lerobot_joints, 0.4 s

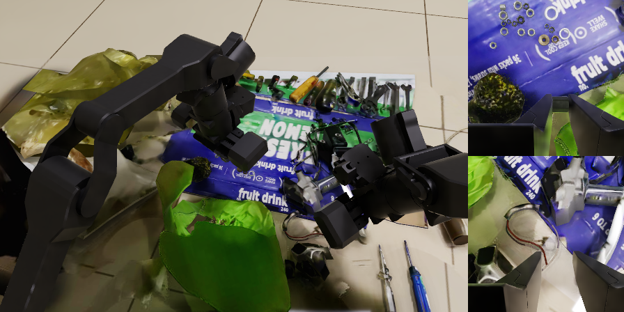R joints 20 75 45 -27 -10 -14, 294 -176 103, 44 34 -83, 60 -80 -1, 23. L joints -33 136 129 -73 2 9, 418 29 101, 14 -13 -98, -68 -74 0, 10. Camera -140 -9 699, 68 2 -73, 1 -100 -2
{"right_j1.pos": 19.6, "right_j2.pos": 75.3, "right_j3.pos": 44.8, "right_j4.pos": -26.9, "right_j5.pos": -9.8, "right_j6.pos": -14.5, "right_grip.pos": 27, "left_j1.pos": -33.3, "left_j2.pos": 135.8, "left_j3.pos": 129.3, "left_j4.pos": -72.6, "left_j5.pos": 1.9, "left_j6.pos": 8.9, "left_grip.pos": 11}

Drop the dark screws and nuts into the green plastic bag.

{"right_j1.pos": 19.6, "right_j2.pos": 75.3, "right_j3.pos": 44.8, "right_j4.pos": -26.9, "right_j5.pos": -9.8, "right_j6.pos": -14.5, "right_grip.pos": 28, "left_j1.pos": -40.6, "left_j2.pos": 129.2, "left_j3.pos": 112.5, "left_j4.pos": -73.5, "left_j5.pos": 0.0, "left_j6.pos": 0.3, "left_grip.pos": 0}
